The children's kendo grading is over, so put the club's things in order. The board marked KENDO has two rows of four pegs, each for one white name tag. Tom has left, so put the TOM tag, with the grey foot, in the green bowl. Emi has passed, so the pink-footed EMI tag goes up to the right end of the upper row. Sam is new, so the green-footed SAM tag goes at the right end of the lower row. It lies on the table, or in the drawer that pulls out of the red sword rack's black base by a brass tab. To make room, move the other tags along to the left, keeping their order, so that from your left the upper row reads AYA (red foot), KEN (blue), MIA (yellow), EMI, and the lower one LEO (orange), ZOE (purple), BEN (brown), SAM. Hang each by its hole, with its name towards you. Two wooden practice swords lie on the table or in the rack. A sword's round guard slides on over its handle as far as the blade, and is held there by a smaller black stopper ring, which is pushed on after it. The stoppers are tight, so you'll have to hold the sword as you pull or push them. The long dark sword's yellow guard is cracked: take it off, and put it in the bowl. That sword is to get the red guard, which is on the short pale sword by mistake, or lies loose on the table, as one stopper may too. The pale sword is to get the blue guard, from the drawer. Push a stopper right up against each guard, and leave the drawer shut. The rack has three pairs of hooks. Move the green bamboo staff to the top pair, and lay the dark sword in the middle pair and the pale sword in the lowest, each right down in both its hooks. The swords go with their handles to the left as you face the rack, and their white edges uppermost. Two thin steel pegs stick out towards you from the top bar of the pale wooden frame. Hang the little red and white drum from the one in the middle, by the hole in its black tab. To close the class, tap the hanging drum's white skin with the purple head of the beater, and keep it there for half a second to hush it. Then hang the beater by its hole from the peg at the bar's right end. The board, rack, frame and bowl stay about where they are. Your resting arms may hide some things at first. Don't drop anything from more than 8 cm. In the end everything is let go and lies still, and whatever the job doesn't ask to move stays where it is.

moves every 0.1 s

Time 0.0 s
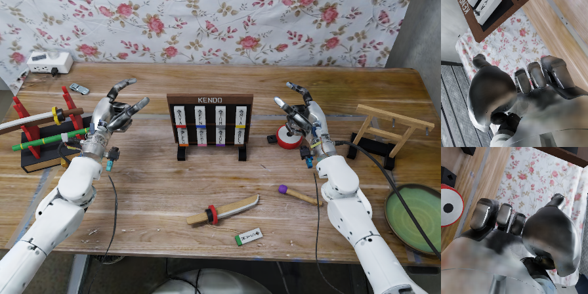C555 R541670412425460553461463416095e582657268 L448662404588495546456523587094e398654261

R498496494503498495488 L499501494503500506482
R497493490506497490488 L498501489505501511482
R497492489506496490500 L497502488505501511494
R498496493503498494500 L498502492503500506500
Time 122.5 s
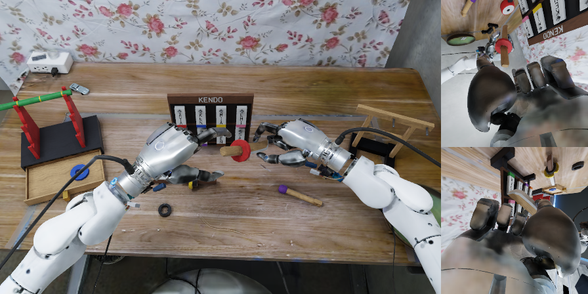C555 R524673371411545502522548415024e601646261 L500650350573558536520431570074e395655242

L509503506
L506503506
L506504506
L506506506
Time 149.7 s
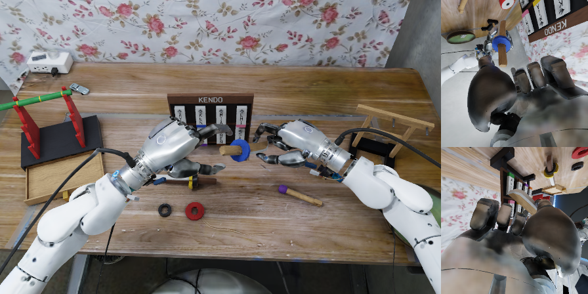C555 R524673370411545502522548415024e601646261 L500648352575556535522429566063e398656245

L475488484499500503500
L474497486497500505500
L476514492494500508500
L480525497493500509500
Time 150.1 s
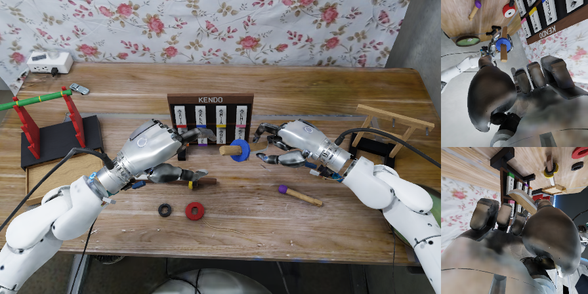C555 R524673370411545502522548415024e601646261 L491648347571563531527434570063e391651240

L482532500493500510500
L482532501493501510500
L482531501493501509496
L481530502493500509500
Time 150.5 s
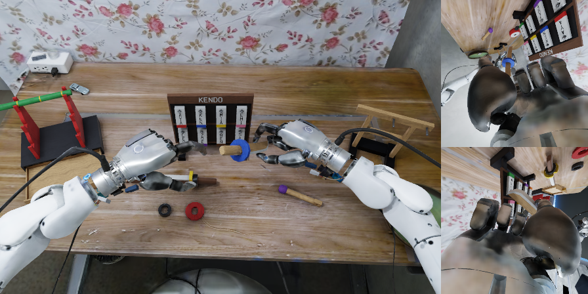C555 R524673370411545502522548415024e601646261 L485661347563574523535446576063e386647240

L482530502493500510500
L482530502493500510500
L482529502493501509500
L483530501493501509500e490488510
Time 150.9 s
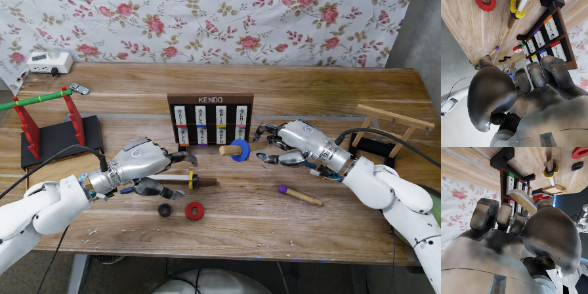C555 R524673370411545502522548415024e601646261 L479671347555582516541457581062e384644242

L483530502493501509500
L483530501493501510500
L482530501493500510495
L483529501493500509495
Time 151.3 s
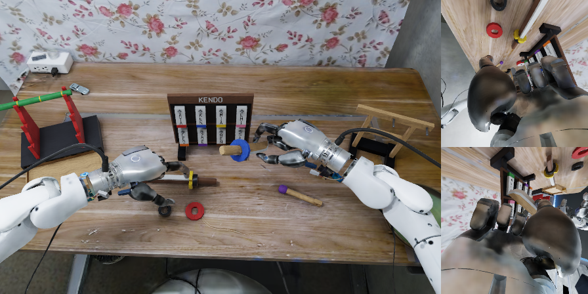C555 R524673370411545502522548415024e601646261 L473683347544590506546472584059e381641246

L483530502492500509500
L483529502493501509500
L490516502496501505500
L491514502496500504500
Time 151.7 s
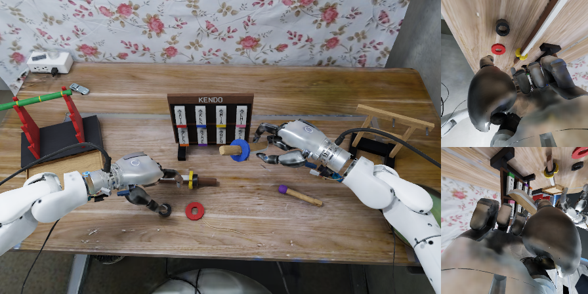C555 R524673370411545502522548415024e601646261 L467694347534594497549485586057e381640250

L490517502496500505500
L489519502496500506500
L493510501498500504500
L495507501498500503500
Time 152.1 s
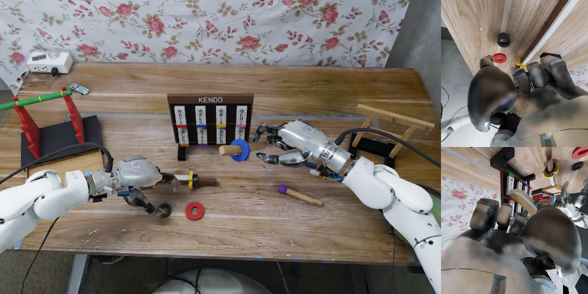C555 R524673370411545502522548415024e601646261 L464700347528596492550492586057e381640252

L495509501498501503500
L494509502498500502500
L495507502498500502500
L496507501
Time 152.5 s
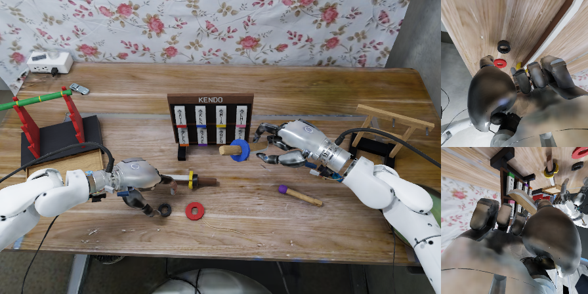C555 R524673370411545502522548415024e601646261 L461703347525596489551497586057e381640254

L497506501498500502500
L496506501
L497505501499500502500
L498503501
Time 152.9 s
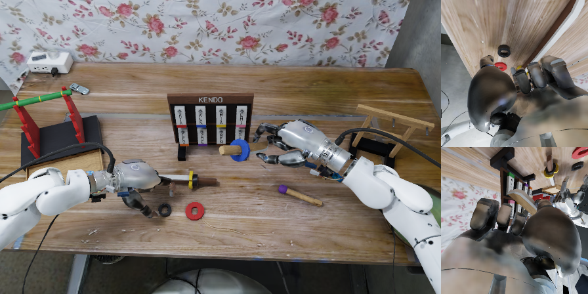C555 R524673370411545502522548415024e601646261 L460706347523597487551499586057e382640254

hold
hold
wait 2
L500508500
L500514500
